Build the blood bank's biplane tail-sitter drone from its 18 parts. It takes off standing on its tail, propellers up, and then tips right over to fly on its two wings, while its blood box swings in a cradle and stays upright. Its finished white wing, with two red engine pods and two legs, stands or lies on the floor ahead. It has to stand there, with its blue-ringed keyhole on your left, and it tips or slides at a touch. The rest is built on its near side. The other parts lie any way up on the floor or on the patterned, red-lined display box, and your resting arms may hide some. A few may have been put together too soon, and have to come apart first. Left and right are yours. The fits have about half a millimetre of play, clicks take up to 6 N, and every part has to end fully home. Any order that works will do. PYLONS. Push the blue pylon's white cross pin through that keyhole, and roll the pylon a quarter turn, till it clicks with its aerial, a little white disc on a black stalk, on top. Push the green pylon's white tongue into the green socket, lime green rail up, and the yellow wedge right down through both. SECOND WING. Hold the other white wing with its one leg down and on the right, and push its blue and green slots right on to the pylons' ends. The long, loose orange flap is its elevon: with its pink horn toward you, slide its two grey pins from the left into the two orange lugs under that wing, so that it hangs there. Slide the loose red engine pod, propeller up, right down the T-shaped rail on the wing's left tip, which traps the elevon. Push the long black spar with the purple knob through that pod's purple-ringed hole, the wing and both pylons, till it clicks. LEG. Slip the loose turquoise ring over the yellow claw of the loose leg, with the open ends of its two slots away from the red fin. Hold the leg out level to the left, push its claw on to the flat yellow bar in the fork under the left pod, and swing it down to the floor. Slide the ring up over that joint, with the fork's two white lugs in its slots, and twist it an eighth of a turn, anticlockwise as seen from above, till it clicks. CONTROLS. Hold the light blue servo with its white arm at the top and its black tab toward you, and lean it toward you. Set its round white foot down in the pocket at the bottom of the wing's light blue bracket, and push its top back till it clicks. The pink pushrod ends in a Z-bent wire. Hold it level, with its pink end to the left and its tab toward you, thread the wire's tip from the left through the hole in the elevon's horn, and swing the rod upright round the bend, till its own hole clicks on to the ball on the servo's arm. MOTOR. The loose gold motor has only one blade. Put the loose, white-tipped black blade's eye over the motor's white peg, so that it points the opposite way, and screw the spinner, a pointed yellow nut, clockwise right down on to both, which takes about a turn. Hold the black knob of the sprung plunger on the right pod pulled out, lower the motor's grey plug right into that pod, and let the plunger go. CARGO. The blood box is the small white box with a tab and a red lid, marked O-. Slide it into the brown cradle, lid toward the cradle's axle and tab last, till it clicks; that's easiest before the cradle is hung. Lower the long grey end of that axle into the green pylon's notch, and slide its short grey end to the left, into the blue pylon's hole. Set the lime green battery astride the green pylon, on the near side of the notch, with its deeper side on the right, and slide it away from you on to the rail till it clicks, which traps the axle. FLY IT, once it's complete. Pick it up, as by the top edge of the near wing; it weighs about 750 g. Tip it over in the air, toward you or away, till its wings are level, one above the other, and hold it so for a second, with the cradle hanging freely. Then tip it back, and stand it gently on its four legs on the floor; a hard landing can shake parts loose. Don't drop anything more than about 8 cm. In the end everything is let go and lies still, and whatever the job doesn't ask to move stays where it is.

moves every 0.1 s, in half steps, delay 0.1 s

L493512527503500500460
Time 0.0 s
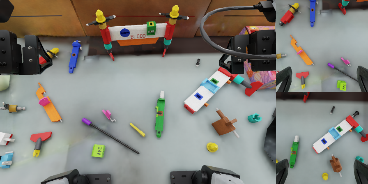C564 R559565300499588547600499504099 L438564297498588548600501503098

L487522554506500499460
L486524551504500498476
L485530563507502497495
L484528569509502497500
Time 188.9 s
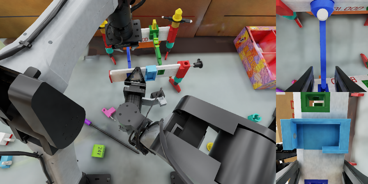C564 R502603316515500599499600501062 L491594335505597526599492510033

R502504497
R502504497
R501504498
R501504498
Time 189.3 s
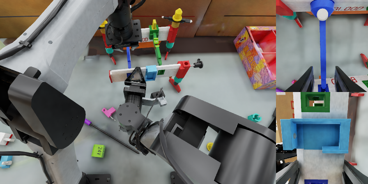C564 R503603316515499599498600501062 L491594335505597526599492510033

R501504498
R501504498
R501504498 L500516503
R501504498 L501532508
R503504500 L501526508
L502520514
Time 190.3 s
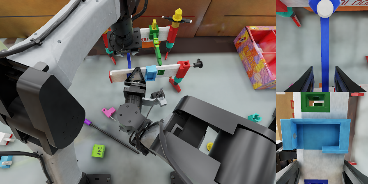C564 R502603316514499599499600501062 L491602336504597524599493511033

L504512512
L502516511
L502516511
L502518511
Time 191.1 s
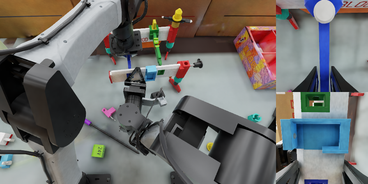C564 R502603316514500599499600501062 L491606338504597525599493511015

L500500503
hold
hold
L500502503500500500490
L500500503500500500490
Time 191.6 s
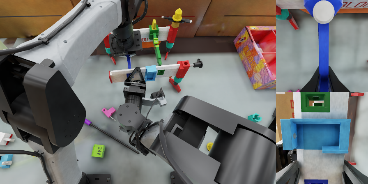C564 R502603316514500599499600501062 L491606338504597525599493511010

L500500503500500500491
hold
hold
hold
hold
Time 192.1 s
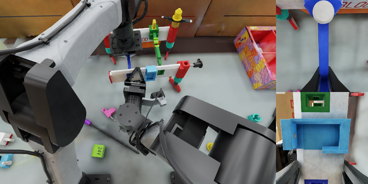C564 R502603316514500599499600500062 L491606338504597525599493511009

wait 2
R500502503
R502502504497502500490
R501500508
R502500511
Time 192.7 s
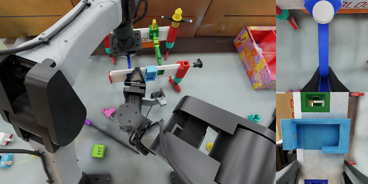C564 R502603316514500599500600500062 L491606338504597525599493511009

R504496512
R506496512
R506494512
R508494513501504506490
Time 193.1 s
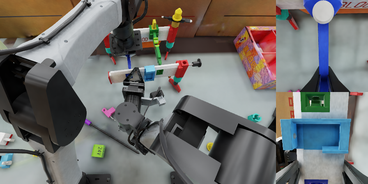C564 R501604316514501599502600499062 L491606338504597525599493511009

R508492513501504506490
R508492513501504506490
R507490515501502506490
R507490515503502507490
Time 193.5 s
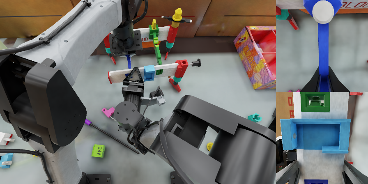C564 R501604317514502599502600498062 L491606338504597525599493510009

R509490516501502508490
R510490517501504508490
R507490517501504508490
R507490517501506508490
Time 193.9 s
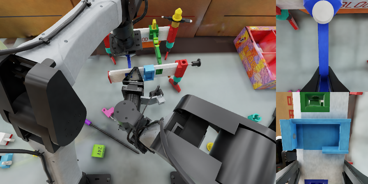C564 R501604317513502599502600497062 L491606338504597525599493510009

R507490517503504507490
R507490517505504506490
R509488519505502506490
R508488520505502506490
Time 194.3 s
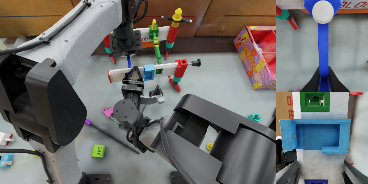C564 R501604318514502599503600497062 L491606338504597525599493510009

R510490521504502505490
R508490523503502507490
R507490525503502507490
R506490526503504507490
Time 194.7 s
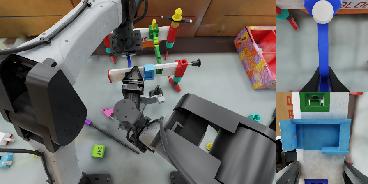C564 R501604318514502599503600497062 L491606339504597526599493510010

R507490525503504507490 L501500496
R506488526504504508490 L502500494
R507488525504502508490 L503500492
R508488523504502508490 L501500491
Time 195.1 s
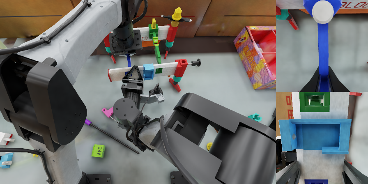C564 R501604319514503599503600497062 L491606339504596526599493511010

R508488523504502508490 L501498491
R510488521504504508490 L500498493
R510488521504504508490 L502498494
R510488521504504508490 L500498493
R508488523504502508490 L500498493
R508488523504502508490 L499498494
R508488523504502508490 L499498494
R510488521504504508490 L499498494
R510488521504504508490 L499498494
R510488521504504508490 L499498494
R508488523504502508490 L499498494
R508488523504502508490 L499498494
R508490513504502508490 L498498496
R508492506504502505490 L498498496
R507494500504500505490 L498498496
R508496496504498505490 L499498494
R506498492 L498500496
R507496490504498505490
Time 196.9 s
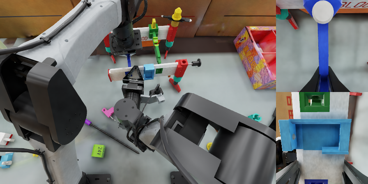C564 R501604318513502599502600498062 L491606339504596526599493511010

R510492490506498509490
R510492492504500508490
R508494496504500508490
R508494499503502507490
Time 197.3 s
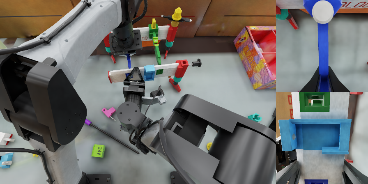C564 R501604317511501599501600499062 L491606339504596526599493511010

R507496500503502507490
R507496500501502506490
R506496499501502506490
R506496499501502506490
R506496499501502506490
R506496499501502506490
R506496499501502506490
R506496499501502506490
R506496499501502506490
R506496499501502506490
R506496499501502506490
R507500497504502505490
R508502496505502506490
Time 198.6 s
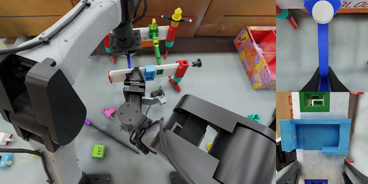C564 R502604317511500599501600500062 L491606339504596526599493511010

R508502499504502505490
R508504506
R507504507
R507504507
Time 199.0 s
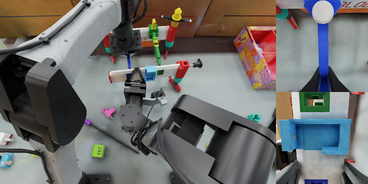C564 R502603316511499599500600501062 L491606339504596526599493511010

R507506507
R507504507
R507506507
R507506507
R507506507
R507506507
R507504507
R507506507
R507504507
R507506507
R507506507
R509506509502504504490
R511508508503504507490
R514508512503506507490
R513506516501506506490
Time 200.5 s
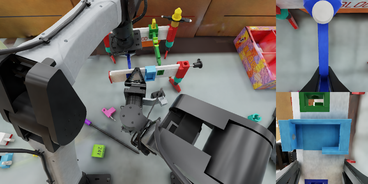C564 R502603316511498599499600502062 L491606339504596526599493511010

R513506516501506506490
R512508514499506504490
R511508512499504504490
R512508511499504504490
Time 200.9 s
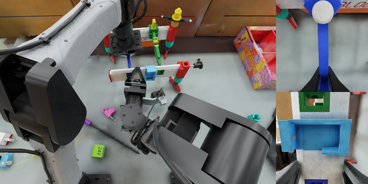C564 R502603317512497599499600503062 L491606339504596526599493511010

R512508511499504504490
R512508511499504504490
R512508511499504504490
R512510511499504504490
R512508511499504504490
R512508511499504504490
R512510511499504504490
R512510511499504504490
R512510511499504504490
R511510515498504503490
R512512518497504505490
R511512522497504505490
R513514524497504505490
R512512521497504505490
R512514518497502505490
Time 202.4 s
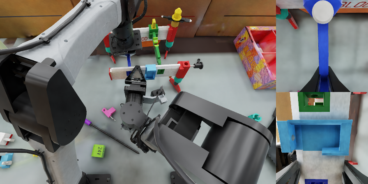C564 R502603318512497599498600503062 L491606339504596526599493511010

R510514517
R510514517497502505490
R510512517498504506490
R510512517498504506490
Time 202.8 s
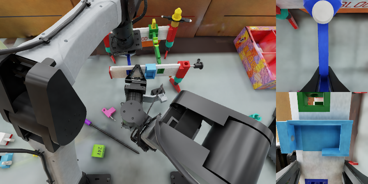C564 R502603319511497599498600503062 L491606339504596526599493511010

R510512517498502506490
R509512516
R510512517497502505490
R512514518495504507490
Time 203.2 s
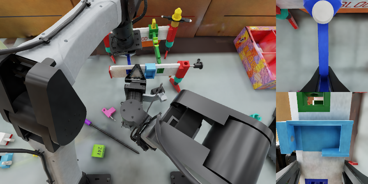C564 R502603319511498599499600503062 L491606339504596526599493511010

R510514517497506508490
R509514519497506508490
R511512520500506507490
R509510519503506507490
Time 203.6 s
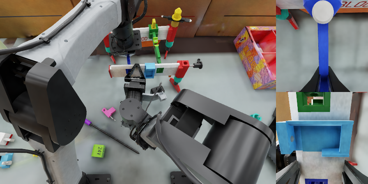C564 R502603320511498599499600502062 L491606339504596526599493510010

R511510520501504506490
R512508521501502506490
R514510522498502506490
R514512522497502505490
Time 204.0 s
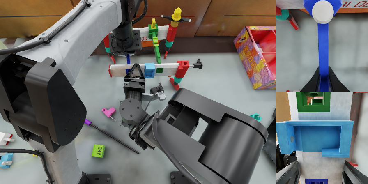C564 R502603320512498599500600502062 L491606339503596526599494510010

R513512524497504508490
R512510525497506508490
R512508528499504509490
R512506528499504509490
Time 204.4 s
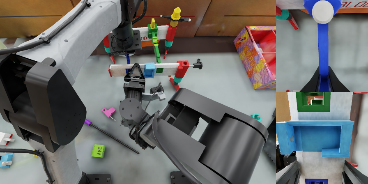C564 R501604321512498599500600502062 L490606339503596526599494511010

R512506528500504510490 L502498497
R512506528500504510490 L502498497
R513506526500504510490 L502498497
R513508526499504509490 L502498497
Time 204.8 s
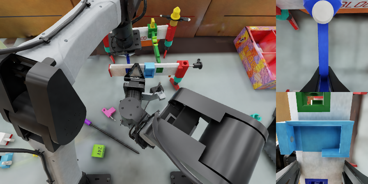C564 R501604321512498599500600502062 L490606339503596527599493512010

R513508526499504509490 L502498497
R513508526499504509490 L502498497
R513506526500504510490 L502498497
R513506526500504510490 L502498497
R513506526500504510490 L502498497
R513508526499504509490 L502498497
R513508526499504509490 L502498497
R513508526499504509490 L502498497
R513506526500504510490 L502498497
R513506516499500509490 L502498497
R512506511500496507490 L502498497
R514508505498494506490 L502498497
R513508499498494506490 L502498497
R513510499497496505490 L502498497
R513510495497494505490
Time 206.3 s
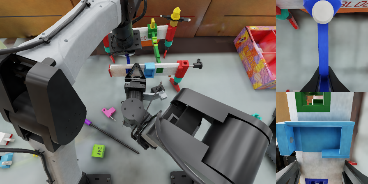C564 R502604321508498600500600502062 L490606339503596526599494512010

R513510492497490505490
R515508493498490506490
R514508498498496506490
R514508505498500506490
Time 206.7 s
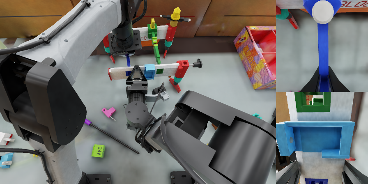C564 R502604319502498600500600502062 L490606339503596526599494512010

R513508506497502505490
R513510506497502505490
R513510506497502505490
R513508506497502505490
R513508506497502505490
R513510506497504505490
R514510508497504505490
R514508508497504505490
R514508508497504505490
R513508506497504505490
R514508508497504505490
R511504505497502505490 L502498501
R509498504 L500496503
R506494502498502503490 L501494506497502500491
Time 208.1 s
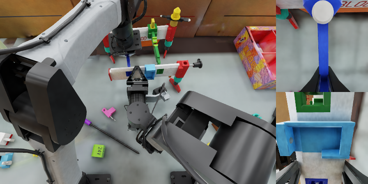C564 R502603318501498600500600502062 L490606339503597526599494512010

R503490502499502502490 L500494510
R503490502499500502490 L499494519500500500491
R500492503498496499490 L498496520
R498492503498494499490 L497496522502500501491
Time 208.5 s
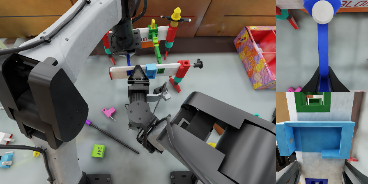C564 R502603319501498600497600502062 L491605338504597522599493511010

R496494502497492498490 L497496522
R495494504497492498490 L498496523
R494494505495490497490 L497498522
R494496505498492496490 L497498522506502502491
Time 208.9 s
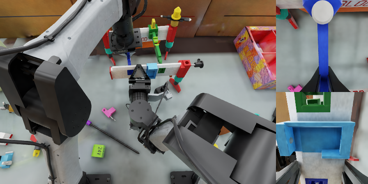C564 R503602319500499600496600501062 L491605338504598520599493512009

R494496505498492496490 L497498522506502502491
R494496505500494497490 L497498522506502502491
R494496505498494496490 L498500520506502502491
R492498504499494494490 L498500520506502502491
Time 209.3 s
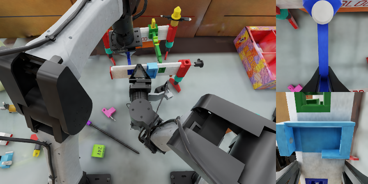C564 R503602319499500600495600500062 L491604338504598519599493512009

R492498504499494494490 L499500519506502502491
R493498503501496496490 L497500518507502500491
R493498503499496494490 L499500516507502500491
R494498501 L500502514506500502491
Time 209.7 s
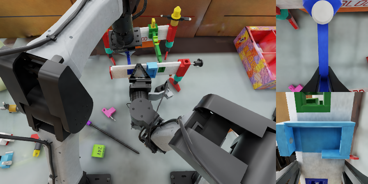C564 R503602319498500600495600499062 L491604338504598519599493511010

R496498502 L501500513506500502491
R499494502 L503500509
R503488502 L503500509
R503486502505504506490 L501500508
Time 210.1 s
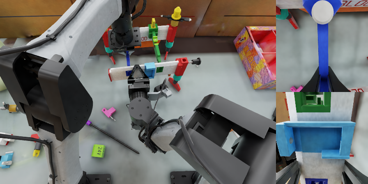C564 R501603319495503600499600497062 L490605339504598519599494509010

R503486502505504506490 L501500508
R503486502505504506490 L501498506
R503486502504504505490 L501498506
R503488502505504503490 L501498506
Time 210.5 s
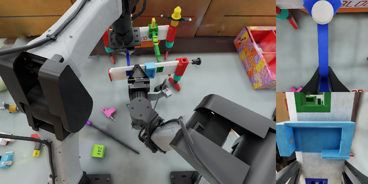C564 R502603319495503600499600497062 L490605339504598520599494509010

R502490501 L501498506
R500490500 L499498504
R496492499 L499498504
R493492500 L499498504
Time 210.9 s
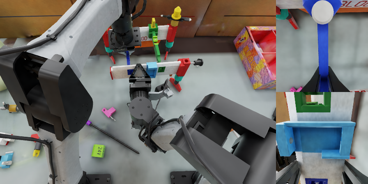C564 R503602320498502600497600498062 L491605339504598520599494510010

R491494499 L499498504
R491496499 L499498504
R493496500 L499498504
R496496499 L499498504
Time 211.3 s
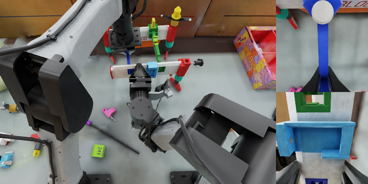C564 R503602320498501600497600499062 L491605339504598520599494510010

R496498499
hold
hold
hold
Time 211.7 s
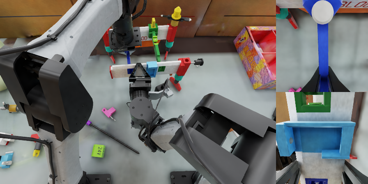C564 R503602320498501600497600499062 L491605340504598521599493511010

hold
hold
R495500497
R491498491
R488496489498500499490 L499500494
